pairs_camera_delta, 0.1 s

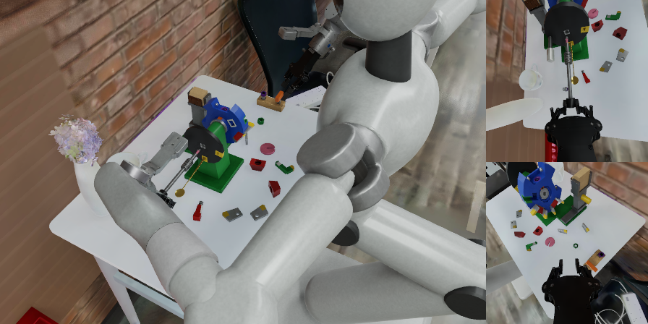R 145 -243 1356, -57 74 34, -37 -61 70, 31. L -205 85 1051, 6 15 99, 86 49 -13, 22. Camera 983, 0 -68 -73

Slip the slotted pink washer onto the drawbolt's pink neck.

R: position x=+1 y=+1 z=+1 rotation rx=-0.1 ry=+0.2 rz=-0.1 grip=+1 | L: position x=+3 y=-3 z=+2 rotation rx=+0.4 ry=+0.3 rz=+0.3 grip=-22
